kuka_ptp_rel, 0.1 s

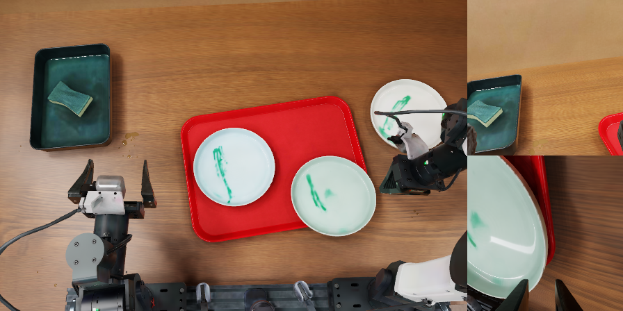R joints -22 95 56 -68 -18 -25, 211 -280 79, -13 38 -92, -2 -93 -38, 20. L joints 6 1 0 -5 8 7, 242 258 185, 100 -2 -9, -3 -100 -9, 97. Camera 41 43 888, 30 0 -95, -3 -100 -1

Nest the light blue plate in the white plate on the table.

R: PTP_REL {A1 0.06, A2 0.24, A3 -0.04, A4 0.21, A5 -0.03, A6 0.08}
R: GRIP(21.2)
